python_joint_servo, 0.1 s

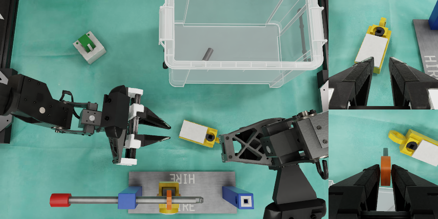R joints 18 -3 24 -1 69 -78, -99 -160 160, 1 4 -100, -13 99 3, 9. L joints -11 11 46 -8 -35 -1, -71 8 104, -9 -91 -40, -99 5 9, 16. Camera -132 2 687, 19 1 -98, 1 -100 -1
right.servo_j([0.319, -0.058, 0.414, -0.018, 1.204, -1.369])
right.gripper.move(0.009)
left.servo_j([-0.184, 0.195, 0.807, -0.148, -0.608, -0.019])
left.gripper.move(0.016)

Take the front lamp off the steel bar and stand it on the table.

right.servo_j([0.429, -0.144, 0.357, -0.012, 1.323, -1.813])
right.gripper.move(0.000)
left.servo_j([-0.233, -0.090, 0.768, -0.152, -0.132, -0.069])
left.gripper.move(0.030)
